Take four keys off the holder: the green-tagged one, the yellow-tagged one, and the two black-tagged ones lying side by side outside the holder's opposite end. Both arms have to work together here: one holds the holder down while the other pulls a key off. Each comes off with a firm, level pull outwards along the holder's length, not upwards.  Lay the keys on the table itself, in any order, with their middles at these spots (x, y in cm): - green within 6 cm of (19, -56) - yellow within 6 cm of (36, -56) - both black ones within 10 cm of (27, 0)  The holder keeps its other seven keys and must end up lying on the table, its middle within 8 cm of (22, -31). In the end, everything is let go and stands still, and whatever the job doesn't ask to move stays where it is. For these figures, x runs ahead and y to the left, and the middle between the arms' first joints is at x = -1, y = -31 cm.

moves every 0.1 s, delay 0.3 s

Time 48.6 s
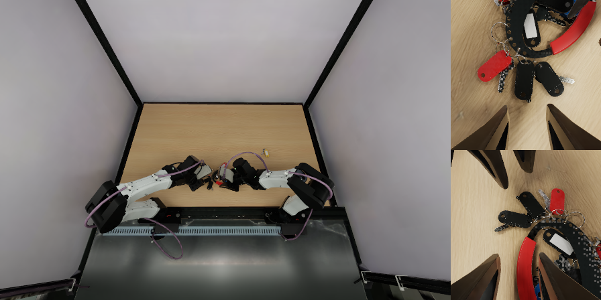C560 R495729337427568510512499599036 L470733339535591521555499417035

R498498500 L512491506504502494500
R498498500 L512491506504502494500
R498498500 L511492505504502495500
R499498500 L508494504503502497500
R499498500 L505496502502501498500
R499498500 L503497502
R499498500 L502497501
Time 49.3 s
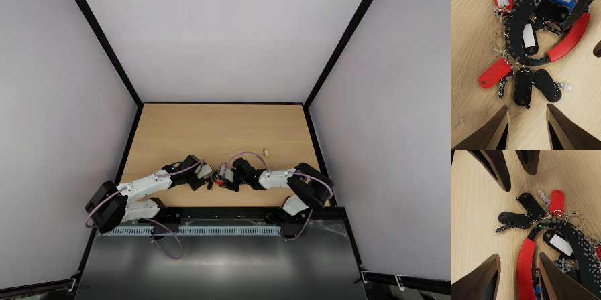C560 R495729337427567510512499599036 L472731340538589523554499416035

R499498500 L502498501
R500504501500501501500 L504504503501504499500
R501509503500502501500 L505509505501506500500
R503513503500503501500 L505513506501507500500
R505512502 L503512504500506501500
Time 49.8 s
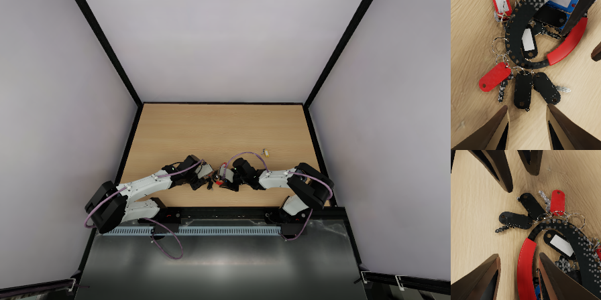C560 R495729337426567509512499599036 L473731340539589524554499416035

R504509502 L501511504500504500500
R502506503 L500509504
R503508503 L500510503
R504510502499503499500 L499509502
